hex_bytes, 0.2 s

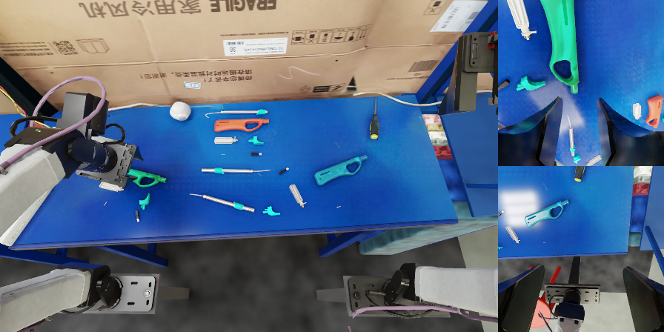R 348 382 271, 0 88 48, 100 0 -1, 87. L -278 615 271, -10 94 32, 28 -29 92, 38. Camera 702, -1 91 41, 100 1 0

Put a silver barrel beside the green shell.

8008008008008008000006A08367E780A79480F8EA
